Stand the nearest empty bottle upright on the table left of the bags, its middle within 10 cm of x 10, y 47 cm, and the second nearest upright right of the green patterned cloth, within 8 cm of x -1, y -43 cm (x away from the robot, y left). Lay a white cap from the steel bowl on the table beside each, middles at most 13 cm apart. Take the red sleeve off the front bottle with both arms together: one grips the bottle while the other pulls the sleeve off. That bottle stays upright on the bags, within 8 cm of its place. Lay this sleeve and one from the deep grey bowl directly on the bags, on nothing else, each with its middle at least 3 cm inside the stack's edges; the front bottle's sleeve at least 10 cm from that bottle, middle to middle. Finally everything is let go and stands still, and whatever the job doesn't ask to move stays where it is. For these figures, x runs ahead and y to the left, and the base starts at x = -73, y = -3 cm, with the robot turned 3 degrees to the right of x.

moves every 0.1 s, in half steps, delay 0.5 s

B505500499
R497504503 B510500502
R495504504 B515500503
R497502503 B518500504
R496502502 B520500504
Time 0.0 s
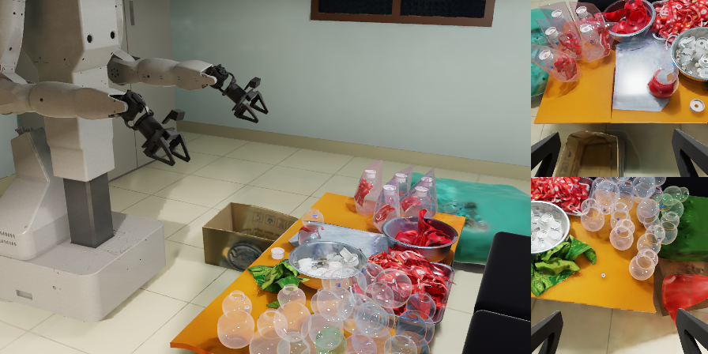C519 R441621625568564464466484407089e305586688 L497621755575563478460516410088e355587807 E500558

B520500505
B520500505
B520500504
B520500504
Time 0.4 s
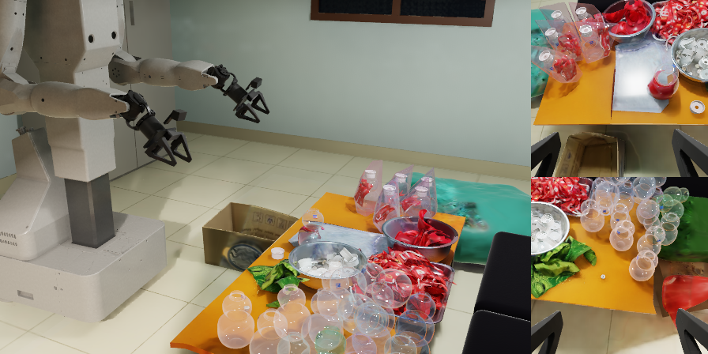C519 R443621624568564464466484407089e307586687 L499621754575563478460516410088e357587806 E500558

B520500504
B520500505
B519500505
B519500505
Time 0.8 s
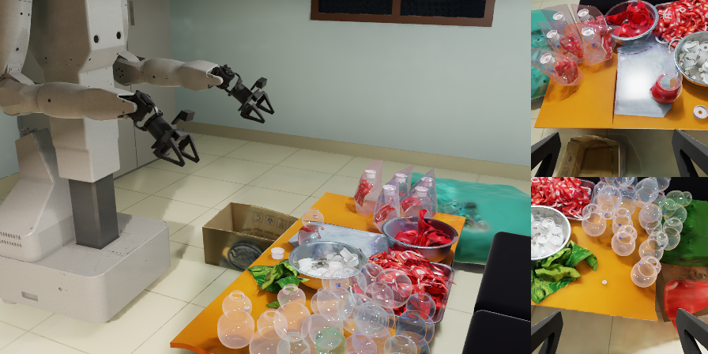C519 R449621624568564465467484407089e312586685 L503621754575563479461516409088e361587804 E500558

B519500505
B520500505
B520500504
B520500504
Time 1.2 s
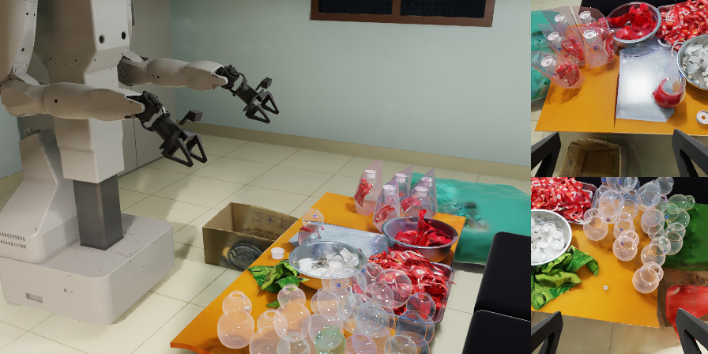C519 R455621623569564466468484407089e317586683 L508621754575563480462516409088e365587803 E500558

B520500504
B520500505
B520500505
B520501505
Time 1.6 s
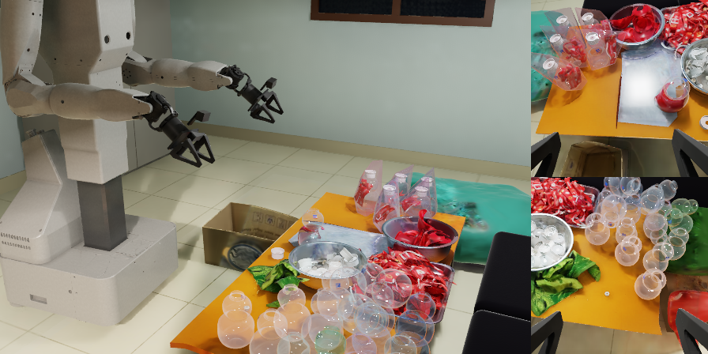C519 R461621622569564466469484406089e322586681 L512621754575563481463516409088e369587801 E500558

B520501505
B519501504
B519501504
B519501504
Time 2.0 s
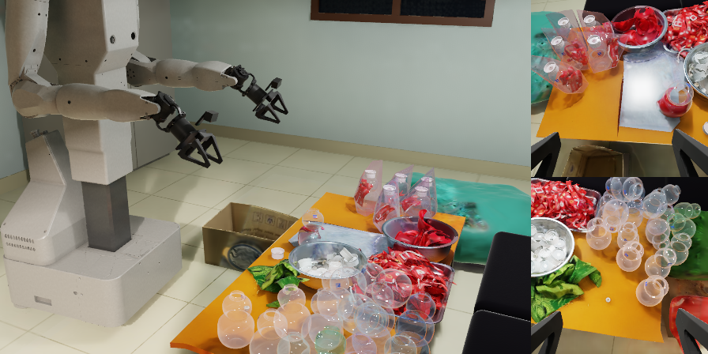C519 R466621621569564467470484406089e327586678 L517621753576563481464516408088e373587799 E500558

B520501505
B520501505
B520501505
B520501505
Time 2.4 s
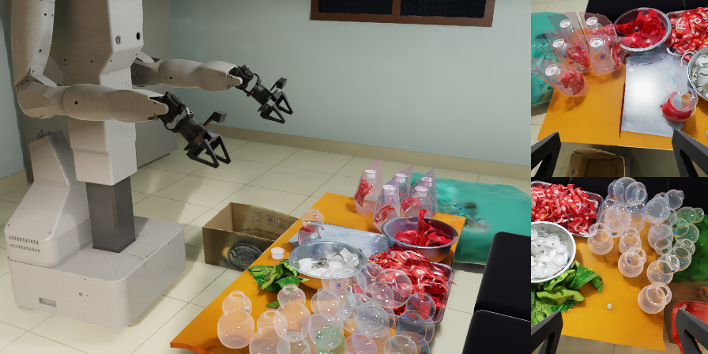C519 R472621621570564468471484406089e332586676 L521621753576563482465516408088e377587798 E500558

B520501504
B520501504
B520501505
B520502505
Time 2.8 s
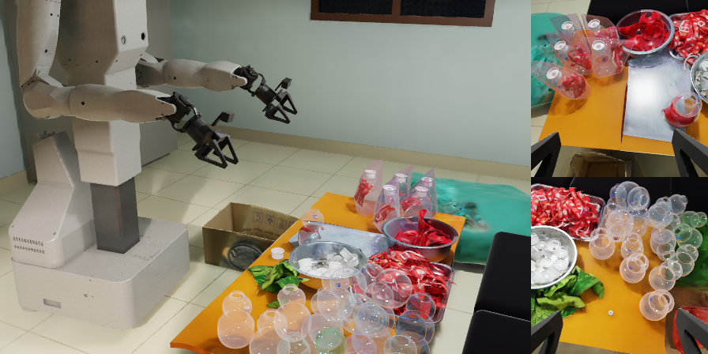C519 R478621620570564469472484405089e337586674 L525621753576563483466516408088e381587796 E500558

B520502505
B520502505
B520501504
B520501504
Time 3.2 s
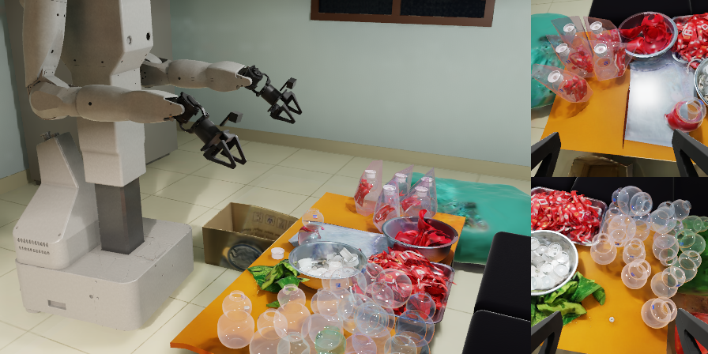C519 R483621619570564469473484405089e343586673 L530621753576563484467516407088e385587795 E500558

B519501504
B519501505
B519501505
B520501505
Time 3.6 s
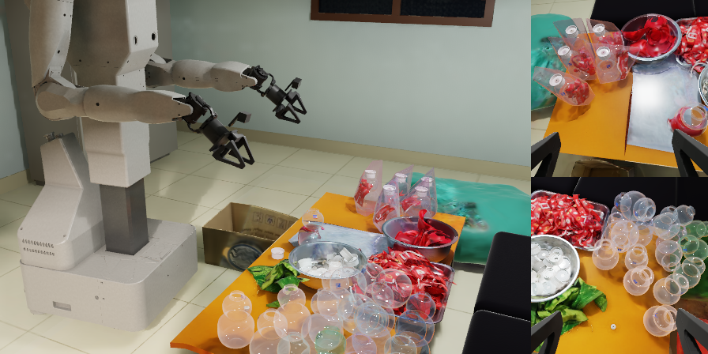C519 R489621619571564470474484405089e348586671 L534621753576563485468516407088e389587794 E500558

B520501505
B520501504
B520501504
B520501504
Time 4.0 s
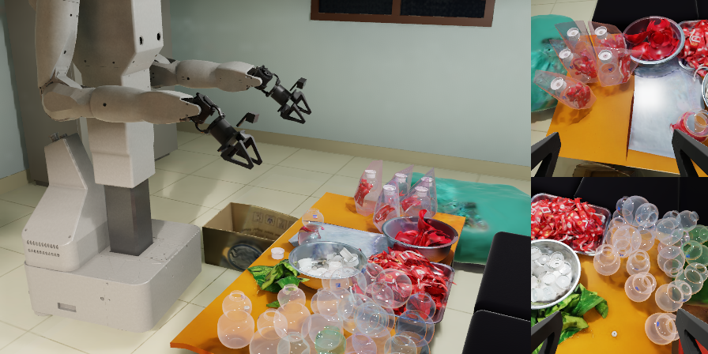C519 R495621619571564471475484405089e353586669 L539621753576563485468516407088e393587792 E500558

B520502505
B520502505
B520502505
B520501505
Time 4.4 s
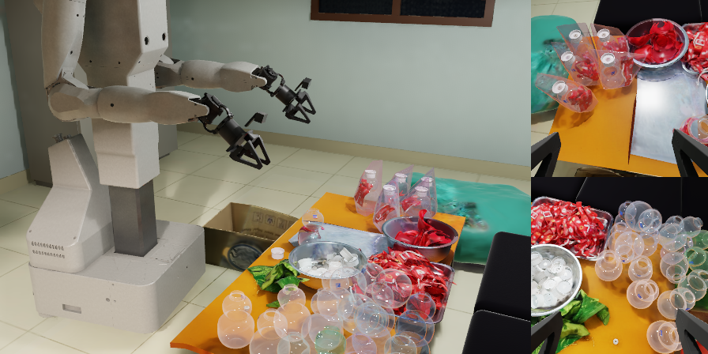C519 R501621619571564471476484404089e358586667 L543621753577563486469516406088e397587791 E500558

B520501505
B520501504
B520501504
B520501504
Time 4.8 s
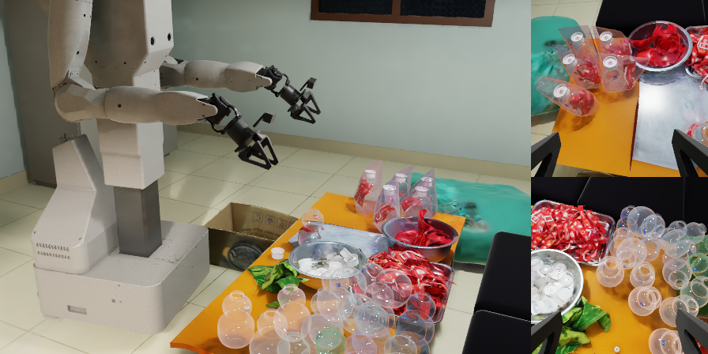C519 R506621618572564472477484404089e364586666 L547621754577563487470516406088e401587790 E500558

B520501505
B520501505
B520501505
B520501505
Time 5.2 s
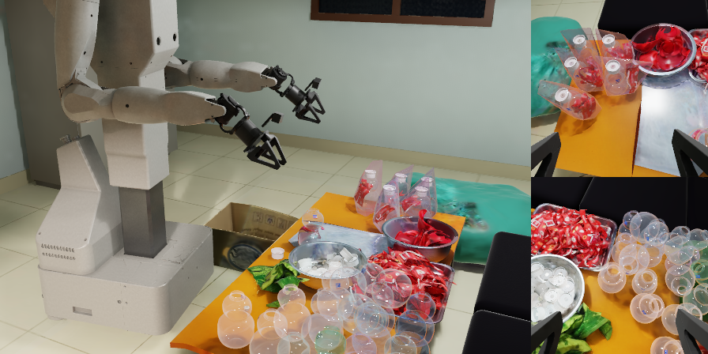C519 R512621618572564473478484404089e369586664 L552621754577563488471516406088e405587788 E500558

B520501504
B520501504
B520501505
B519501505
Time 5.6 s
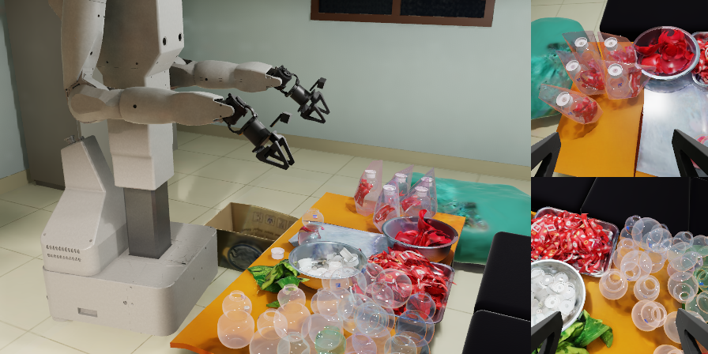C519 R518621618572564474479484404089e374586663 L556621754577563488472516405088e409587787 E500558

B519501505
B519502505
B520502504
B520502504
